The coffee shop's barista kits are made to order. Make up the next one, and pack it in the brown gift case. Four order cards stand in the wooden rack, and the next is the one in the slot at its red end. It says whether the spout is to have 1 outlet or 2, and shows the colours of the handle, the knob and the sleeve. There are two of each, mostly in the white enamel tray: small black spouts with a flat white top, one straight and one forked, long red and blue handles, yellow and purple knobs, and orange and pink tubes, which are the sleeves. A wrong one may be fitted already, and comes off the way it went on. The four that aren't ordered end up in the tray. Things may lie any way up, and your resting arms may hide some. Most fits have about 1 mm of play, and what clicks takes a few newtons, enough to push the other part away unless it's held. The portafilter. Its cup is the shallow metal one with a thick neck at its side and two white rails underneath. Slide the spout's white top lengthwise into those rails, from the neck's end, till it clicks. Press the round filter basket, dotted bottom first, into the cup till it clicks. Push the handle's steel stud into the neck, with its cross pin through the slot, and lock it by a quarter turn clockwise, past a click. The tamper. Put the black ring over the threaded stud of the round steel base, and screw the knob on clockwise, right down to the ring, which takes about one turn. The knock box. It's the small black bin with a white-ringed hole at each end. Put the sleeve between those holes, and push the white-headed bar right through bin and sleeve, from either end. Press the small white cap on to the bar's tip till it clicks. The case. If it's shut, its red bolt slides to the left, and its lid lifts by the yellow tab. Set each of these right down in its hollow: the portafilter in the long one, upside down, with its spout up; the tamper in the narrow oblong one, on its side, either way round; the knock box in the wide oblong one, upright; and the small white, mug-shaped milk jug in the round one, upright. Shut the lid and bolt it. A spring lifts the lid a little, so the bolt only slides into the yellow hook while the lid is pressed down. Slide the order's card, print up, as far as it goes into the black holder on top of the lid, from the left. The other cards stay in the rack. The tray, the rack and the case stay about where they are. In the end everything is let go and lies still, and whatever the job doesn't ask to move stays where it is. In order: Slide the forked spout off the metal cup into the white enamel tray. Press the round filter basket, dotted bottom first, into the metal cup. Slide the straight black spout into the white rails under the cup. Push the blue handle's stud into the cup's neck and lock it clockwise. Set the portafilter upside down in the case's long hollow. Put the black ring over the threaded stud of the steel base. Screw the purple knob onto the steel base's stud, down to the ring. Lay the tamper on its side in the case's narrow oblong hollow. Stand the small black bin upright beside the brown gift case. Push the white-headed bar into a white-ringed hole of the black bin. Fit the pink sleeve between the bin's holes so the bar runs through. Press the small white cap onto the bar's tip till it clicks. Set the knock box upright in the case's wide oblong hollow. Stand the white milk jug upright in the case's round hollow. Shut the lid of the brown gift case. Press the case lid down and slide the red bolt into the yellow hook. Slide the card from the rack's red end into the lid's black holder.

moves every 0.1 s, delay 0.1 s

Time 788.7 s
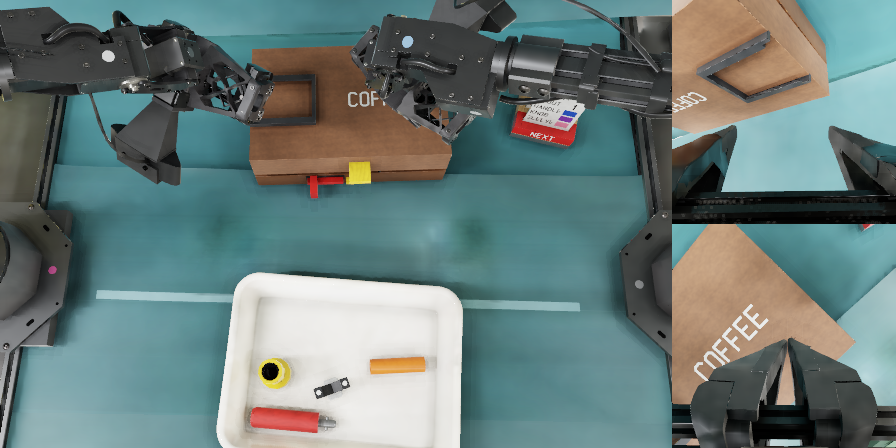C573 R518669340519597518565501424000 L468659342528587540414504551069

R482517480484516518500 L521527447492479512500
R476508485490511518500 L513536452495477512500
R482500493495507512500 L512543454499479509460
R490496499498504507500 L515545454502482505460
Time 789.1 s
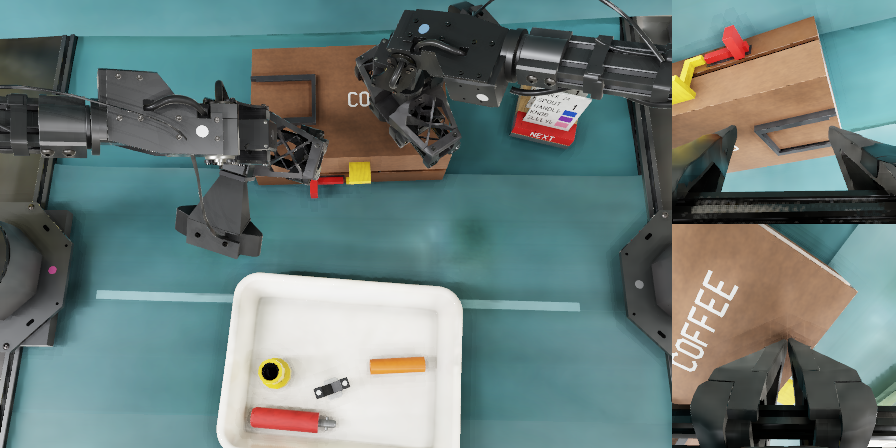C573 R512675333503600501554499416000 L474670325505593537403496524055

R496495502499502504500 L511527473504480498460
R497495503500502503500 L505508492505477493465
R498495504500502503500 L495512505504484498478
R498495504 L488526505502493505500
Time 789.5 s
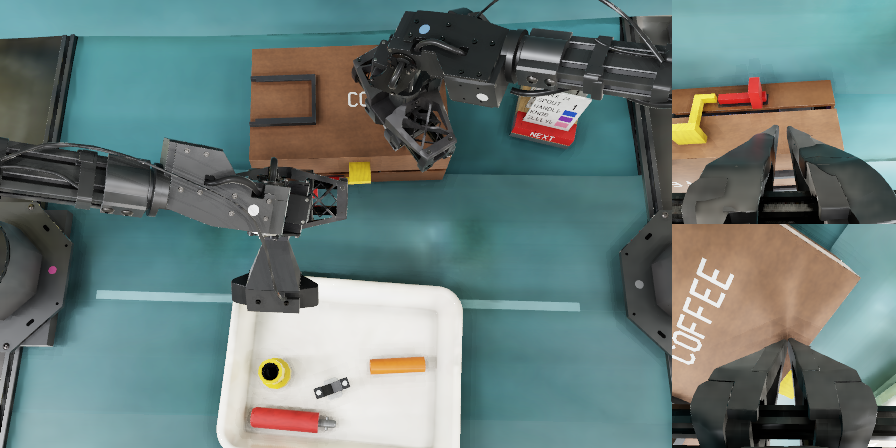C573 R512675333502600500553499415000 L477678318499591542400499499000

R498495503 L496524503501498502500
R499495502 L504516503501499497500
R499497501 L504508502501500496500
L499506502
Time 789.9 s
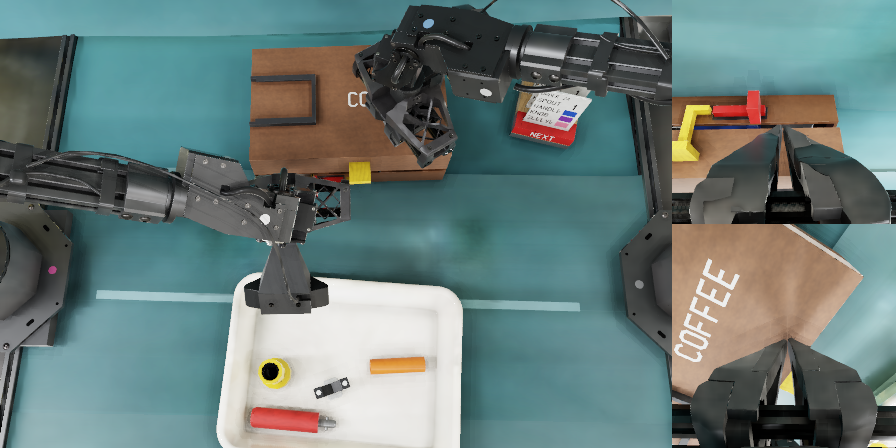C573 R512674333500600500552500415000 L478683318500590543400501498000

L495505501
L495504501
L495503501
L495503501
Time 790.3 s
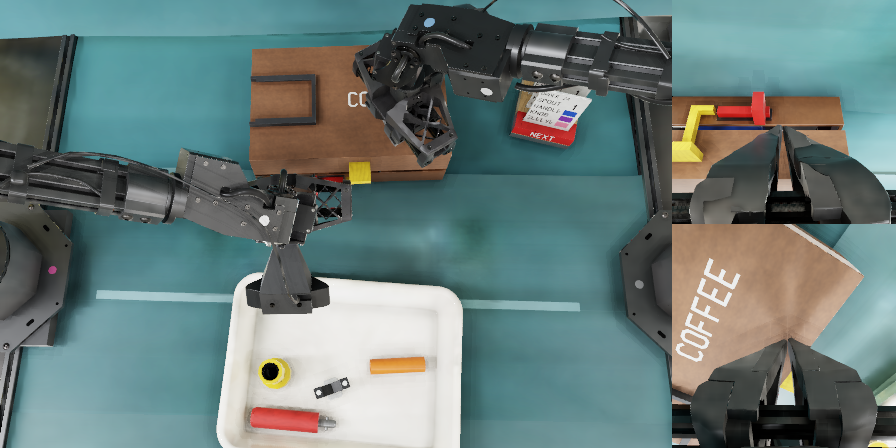C573 R512674333500600500552500414000 L478683318501590543400501498000

L496502501
L498501501
hold
hold
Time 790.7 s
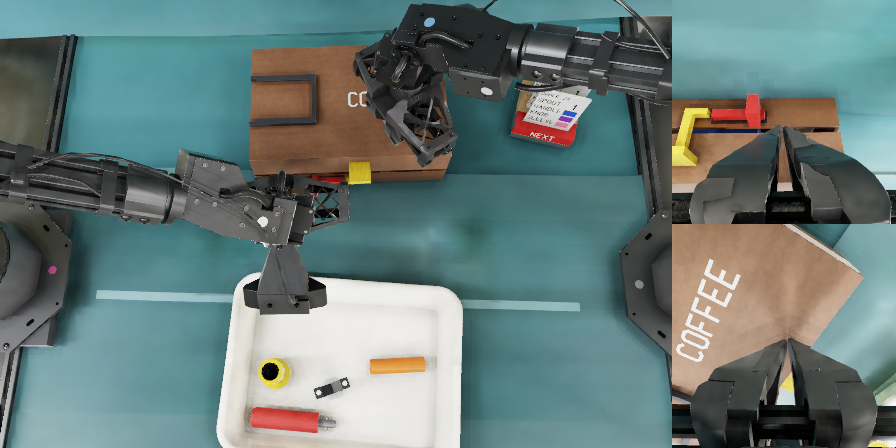C573 R512674334500600500552500414000 L477684318500590543400501498000

hold
R501504499500500499500 L495509505499498503500
R503508499499500498500 L491518509499497505500
R503511500 L494522510500498504500
R502513500500499499500 L500521510500500501500
R502516500 L503515507
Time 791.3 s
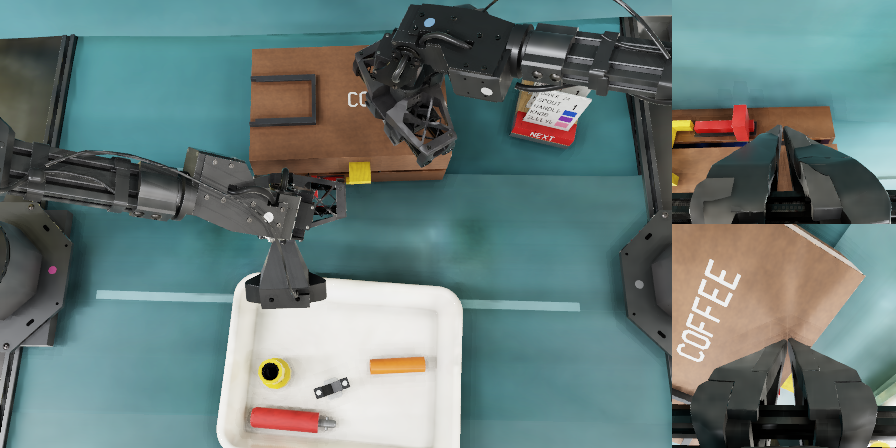C573 R511674334499600500551501414000 L476690321496590543400497496000

R503517499 L503512506500501499500
R503515499 L502509504500501499500
R502514500500499498500 L503505502500501498500
R502512500 L502503501
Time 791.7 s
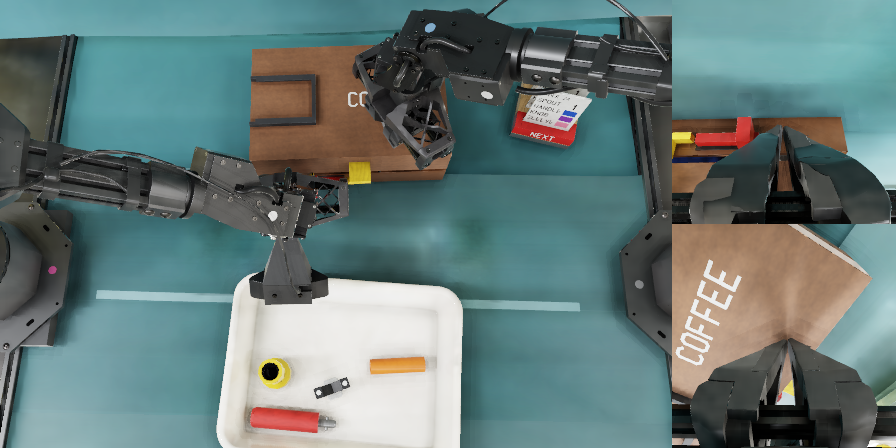C573 R511676334497600501551502414000 L477693322499590543400500498000

R503511499 L501502501
R503511498 L504503501
R503511498499499497500 L508503501
R503510498 L512502501
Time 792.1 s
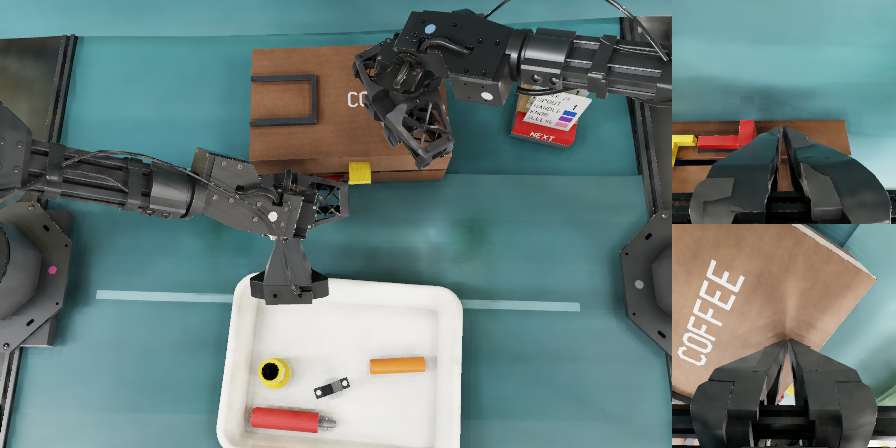C573 R511676334497600502552503414000 L477694322499590543400499498000

R503508498 L516499501
R502507499 L517498501
R501504499 L517498501
R501504499 L513497500
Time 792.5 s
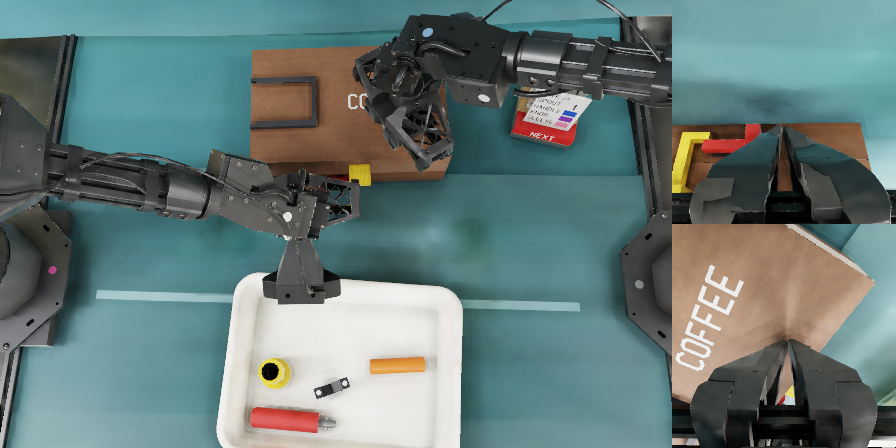C573 R511677334498600501552502414000 L482694323498590543400499497000

R501504499 L508496500
R501504499 L506496500
R501504499 L505497500
R501504499 L506497500
